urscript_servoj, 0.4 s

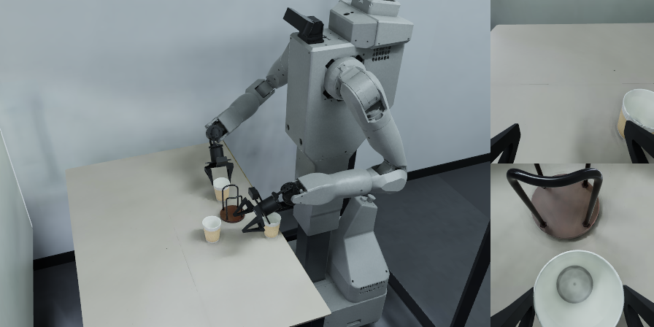R joints -8 -45 36 111 6 -34 60, 420 -95 89, 4 57 -82, 100 -7 0, 72. L joints -30 3 3 -125 3 26 0, 452 251 157, 93 2 -36, 1 -100 -2, 89. Camera 882 1502 1317, -28 -78 -56, -94 34 0
servoj([-0.1353, -0.7832, 0.6220, 1.9444, 0.0972, -0.5949, 1.0403]) # right
rq_move(52) # right
servoj([-0.5226, 0.0572, 0.0476, -2.1835, 0.0590, 0.4577, -0.0053]) # left
rq_move(3) # left

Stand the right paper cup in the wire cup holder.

servoj([-0.1690, -0.7955, 0.6033, 2.0203, 0.0893, -0.6814, 1.0977]) # right
rq_move(56) # right
servoj([-0.5254, 0.0544, 0.0417, -2.1834, 0.0549, 0.4545, -0.0093]) # left
